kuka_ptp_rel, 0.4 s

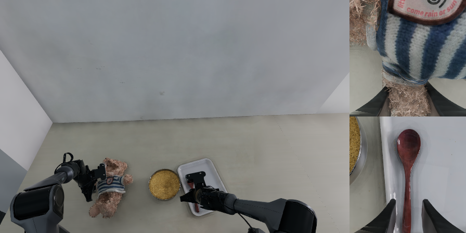R joints 53 80 -32 -35 33 71, 210 -132 92, 42 5 -90, 15 -99 2, 27. L joints 12 96 -44 -1 39 83, 266 350 46, 6 0 -100, -94 -33 -5, 30. Camera -98 -16 927, 68 -3 -73, -4 -100 1

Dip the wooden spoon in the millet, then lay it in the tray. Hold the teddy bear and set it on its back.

R: PTP_REL {A1 -2.22, A2 7.11, A3 1.36, A4 -1.12, A5 -6.74, A6 0.41}
R: GRIP(27.5)
L: GRIP(19.5)
